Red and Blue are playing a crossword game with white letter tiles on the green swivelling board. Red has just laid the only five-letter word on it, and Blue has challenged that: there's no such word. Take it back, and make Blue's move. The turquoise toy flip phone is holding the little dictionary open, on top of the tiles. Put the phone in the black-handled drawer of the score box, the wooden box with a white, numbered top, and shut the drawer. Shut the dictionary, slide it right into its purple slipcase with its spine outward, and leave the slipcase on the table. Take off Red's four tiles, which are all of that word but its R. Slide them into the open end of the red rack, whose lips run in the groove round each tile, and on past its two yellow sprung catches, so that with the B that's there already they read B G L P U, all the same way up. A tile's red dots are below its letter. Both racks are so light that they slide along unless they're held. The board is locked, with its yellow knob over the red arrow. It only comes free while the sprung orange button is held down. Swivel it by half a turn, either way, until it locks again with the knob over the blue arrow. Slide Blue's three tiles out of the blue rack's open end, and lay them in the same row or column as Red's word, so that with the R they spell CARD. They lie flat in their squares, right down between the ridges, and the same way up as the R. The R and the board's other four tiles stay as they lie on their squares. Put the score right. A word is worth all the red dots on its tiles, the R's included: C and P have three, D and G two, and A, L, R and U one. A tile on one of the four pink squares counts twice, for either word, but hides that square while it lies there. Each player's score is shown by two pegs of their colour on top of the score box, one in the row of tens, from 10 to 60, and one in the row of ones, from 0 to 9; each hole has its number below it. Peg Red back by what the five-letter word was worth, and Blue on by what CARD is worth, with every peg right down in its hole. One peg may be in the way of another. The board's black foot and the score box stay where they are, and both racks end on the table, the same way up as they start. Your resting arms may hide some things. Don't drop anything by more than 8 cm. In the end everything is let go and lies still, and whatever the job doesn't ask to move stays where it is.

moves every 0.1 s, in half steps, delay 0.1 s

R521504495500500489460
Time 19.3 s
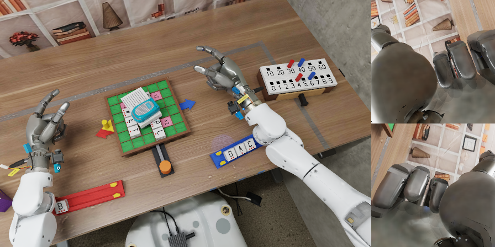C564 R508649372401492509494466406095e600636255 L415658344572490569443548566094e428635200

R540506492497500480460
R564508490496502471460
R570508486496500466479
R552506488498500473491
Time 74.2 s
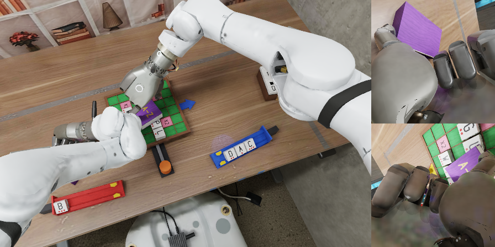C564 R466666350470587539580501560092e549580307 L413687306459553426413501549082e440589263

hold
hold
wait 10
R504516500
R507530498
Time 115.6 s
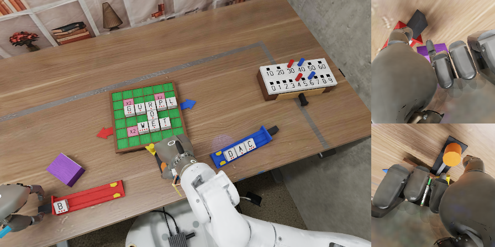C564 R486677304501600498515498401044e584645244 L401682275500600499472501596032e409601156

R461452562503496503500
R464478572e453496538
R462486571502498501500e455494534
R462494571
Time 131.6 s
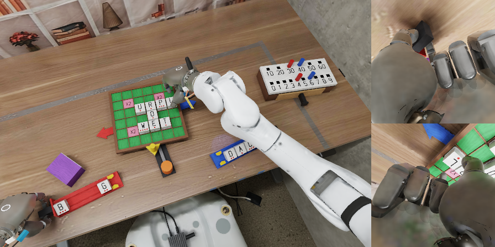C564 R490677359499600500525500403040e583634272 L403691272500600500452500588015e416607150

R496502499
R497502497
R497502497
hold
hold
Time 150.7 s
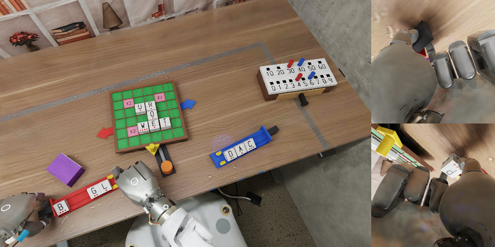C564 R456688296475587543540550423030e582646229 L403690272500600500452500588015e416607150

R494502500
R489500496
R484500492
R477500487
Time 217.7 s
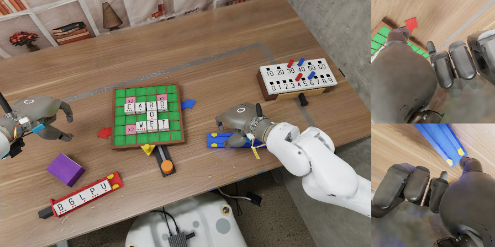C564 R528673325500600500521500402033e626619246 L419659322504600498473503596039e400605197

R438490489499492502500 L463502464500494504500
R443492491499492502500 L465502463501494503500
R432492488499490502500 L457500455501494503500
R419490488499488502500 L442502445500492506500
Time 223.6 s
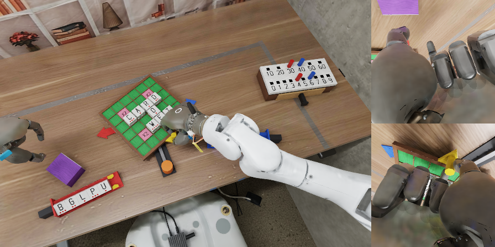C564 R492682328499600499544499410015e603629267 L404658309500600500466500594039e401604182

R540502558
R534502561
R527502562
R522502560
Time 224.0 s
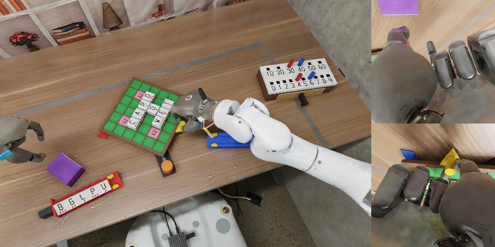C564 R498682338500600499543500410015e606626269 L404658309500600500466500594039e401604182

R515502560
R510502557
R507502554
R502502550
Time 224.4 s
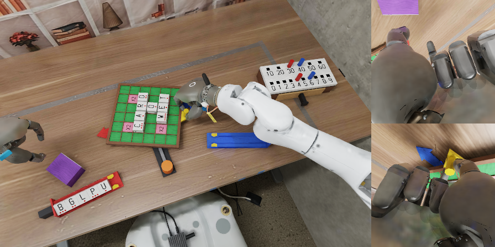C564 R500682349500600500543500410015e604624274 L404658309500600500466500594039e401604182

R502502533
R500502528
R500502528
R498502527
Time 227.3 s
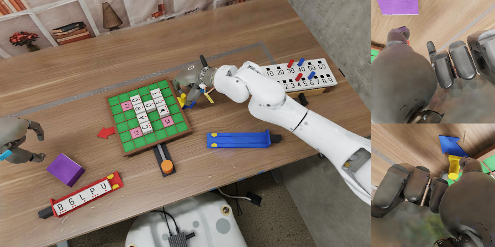C564 R499683363501600500542499409032e597622281 L404658309500600500466500594039e401604182

R493496497
R496496499
R497464503
R497434507500504500500
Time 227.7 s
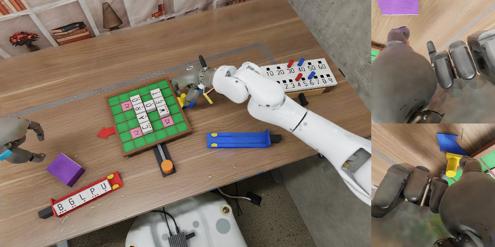C564 R498682362500600499543499410032e597622281 L404658309500600500466500594039e401604182

R525432523502506501495
R551450528504506501495
R572468530503508499500
R547482516
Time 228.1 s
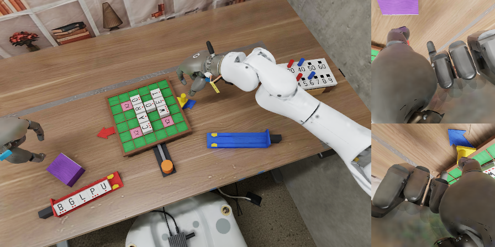C564 R504671366499600500539500408029e600619282 L404658309500600500466500594039e401604182

R548492514
R561500515498502499500
R580500525501506498500
R561500519501506498500
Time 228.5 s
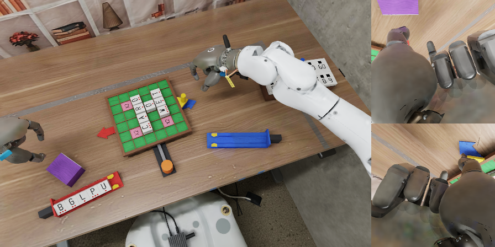C564 R514669369499600500538500407029e606616280 L404658309500600500466500594039e401604182

R557502518500506500500
R563502520
R581502529501506498500
R560500523499506497500
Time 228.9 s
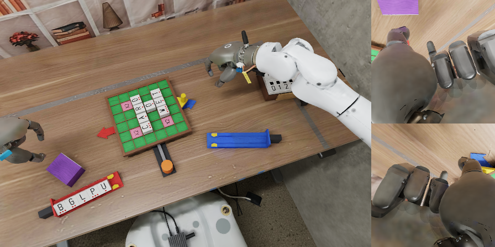C564 R526669373499600500535500406029e612613278 L404658309500600500466500594040e401604182

R557500520499506497500
R563500520
R579500529501506498500
R558500522
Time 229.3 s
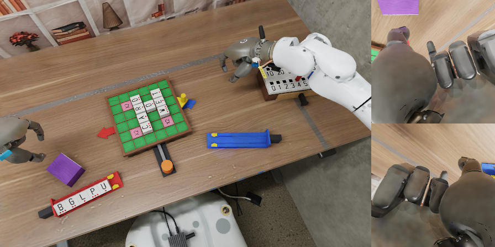C564 R537668377499600500533500405029e615610277 L404658309500600500466500594040e401604182

R557500520500506500500
R563500520
R582502527501506498500
R560500521501506498500
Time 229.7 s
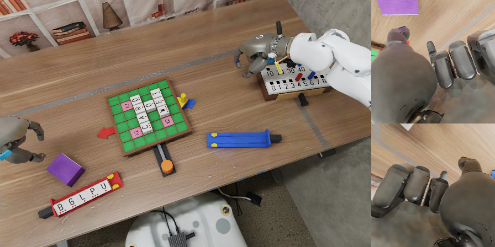C564 R549668381499600500530500405029e618607276 L404658309500600500466500594040e401604182

R557500520498506499500
R562500522500504500500
R578498530501506498500
R558496522
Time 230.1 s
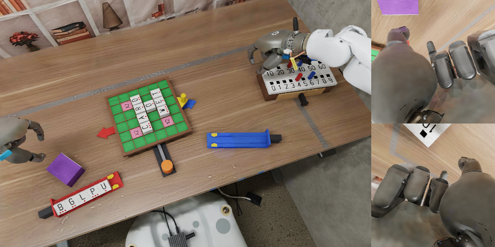C564 R560668385499600500527500404029e620604277 L404658309500600500466500594040e401604182

R556496522500506500500
R563496525
R578496530500508500500
R558496522501506498500
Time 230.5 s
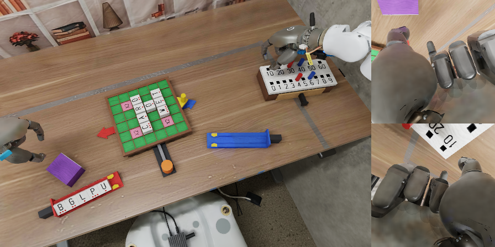C564 R572668389499600500524500403029e620602278 L404658309500600500466500594040e401604182

R553500518501504498500
R553502518500504500500
R557502520
R543500517
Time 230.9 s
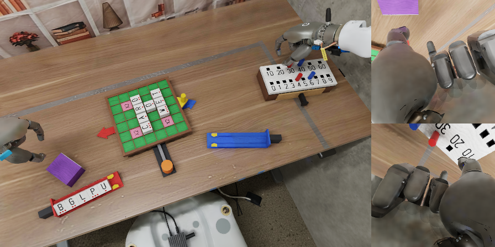C564 R583667393500600500521500402029e619600280 L404658309500600500466500594040e401604182

R530500512500504500500
R522506509
R519510505
R517512505498502499500
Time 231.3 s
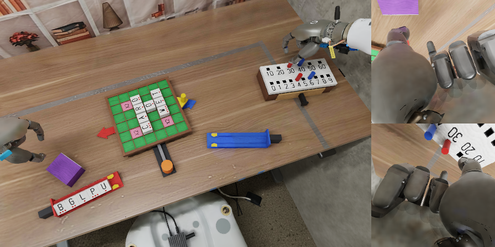C564 R589668395500600500520500402029e617600282 L404658309500600500466500594040e401604182

R513510505
R511510504500502500500
R511510504
R512512502500502500500
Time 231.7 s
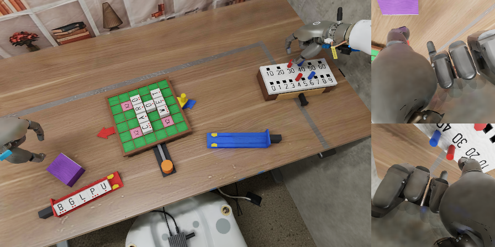C564 R591669396500600500519500402029e616600284 L404658309500600500466500594040e401604182

R507508503
R504506501
hold
hold
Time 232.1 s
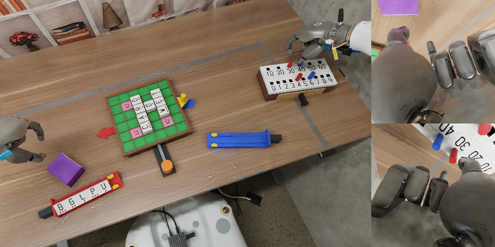C564 R593671397499600500518500402029e615600284 L404658309500600500466500594040e401604182

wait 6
R501512496
R504524495498502499500
R503532497
R502532501
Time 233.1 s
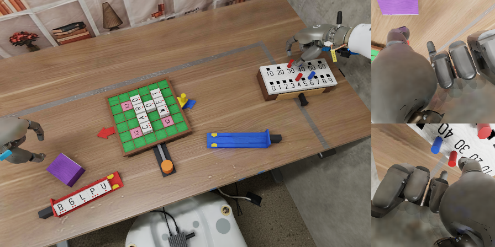C564 R593674397500600500517500402029e615600285 L404658309500600500466500594040e401604182

R499516502500500500481
R499504502500500500481
R501498503502500501494
hold
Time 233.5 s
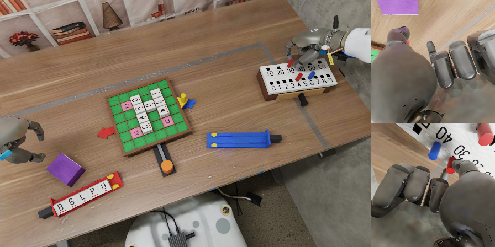C564 R593677397500600500517500402011e613601286 L404658309500600500466500594040e401604182

hold
hold
R501492503
R502484505
R502478505
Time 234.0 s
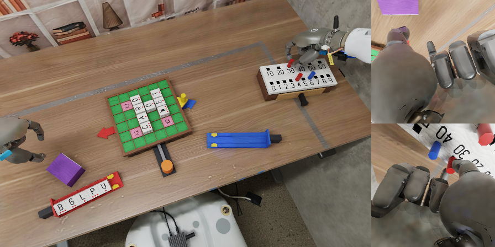C564 R593676397500600500517500402011e613601286 L404658309500600500466500594040e401604182

R502474505
R485476501
R474482494
R468490490
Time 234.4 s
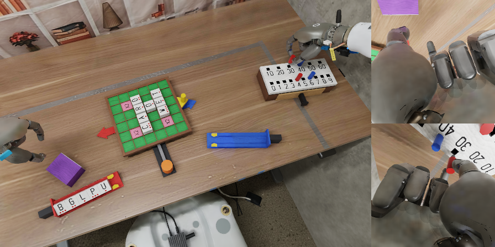C564 R591672397499600500517500401011e615600285 L404658309500600500466500594040e401604182

R481496493
R485500494
R487504495
R485506494
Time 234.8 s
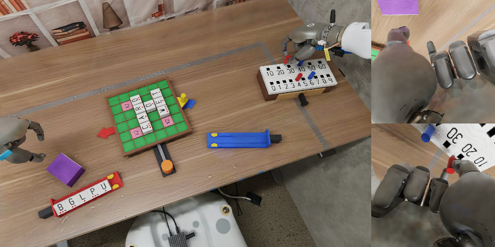C564 R587671396500600500517500401011e617601282 L404658309500600500466500594040e401604182

R488506493
R488504493
R488504493
R489502496
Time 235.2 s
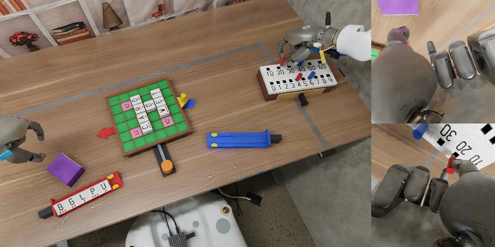C564 R584672395500600500517500401011e617602281 L404658309500600500466500594040e401604182

R494502498
hold
hold
hold
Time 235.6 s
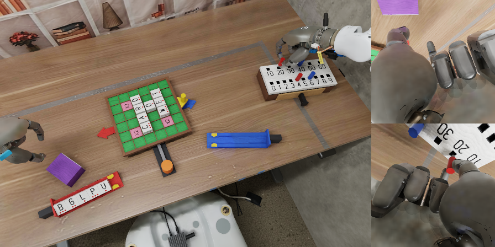C564 R583672395500600500517500401011e618602280 L404658309500600500466500594040e401604182

R501502498
R500504494
R500508496
R501508498
R502510501
R498512499
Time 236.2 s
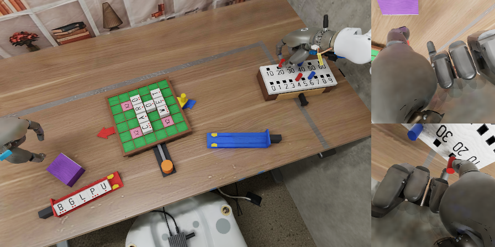C564 R583673394500600500517500401011e618603280 L404658309500600500466500594040e401604182

R499514502
R499516502
R500516500
R500510500
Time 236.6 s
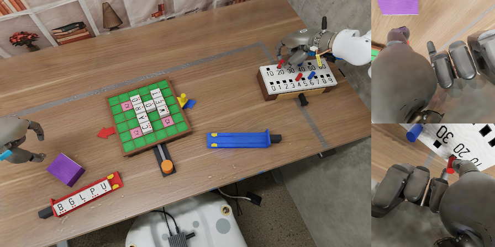C564 R583675395499600501517501401011e617604281 L404658309500600500466500594040e401604182

R501504498
R501502498
hold
R501502498498500499519
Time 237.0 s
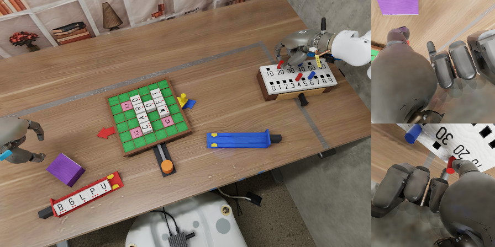C564 R583676395500600500517500401011e616604281 L404658309500600500466500594040e401604182

R500502500498500499519
R498500499500500500510
hold
hold
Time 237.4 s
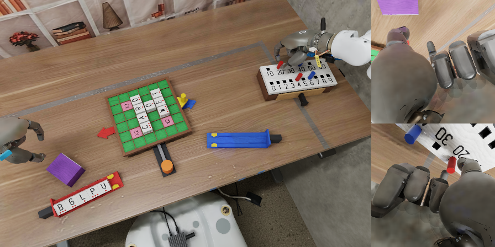C564 R583677395500600500517500401026e616604281 L404658309500600500466500594040e401604182

R503498503
R503498503
R504472506
R507448509
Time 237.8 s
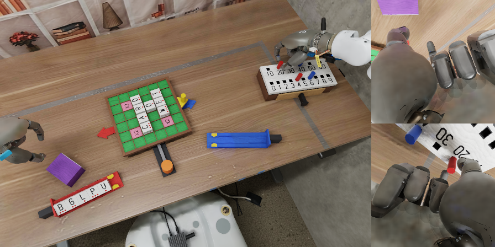C564 R583676395500600499517499401026e616603281 L404658309500600500466500594040e401604182

R535454514
R556478511
R564500506
R535502503
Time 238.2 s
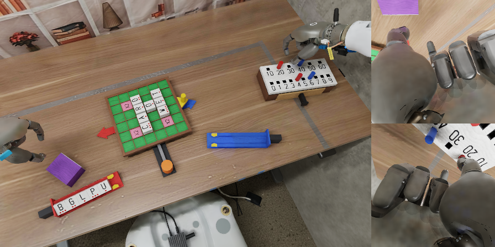C564 R590670396500600500518500402026e617600283 L404658309500600500466500594040e401604182

R526500506
R524502505
R528504506
R521502506
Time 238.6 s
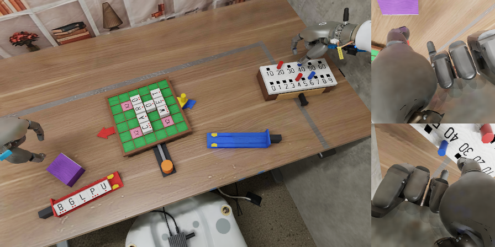C564 R597670397500600500517500401026e615598285 L404658309500600500466500594040e401604182

R516502504
R514500503
R514502503
R514502503
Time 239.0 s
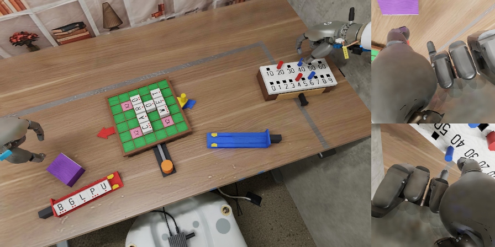C564 R601670398500600500517500401026e612597289 L404658309500600500466500594040e401604182

R511500504
R507498505
hold
hold
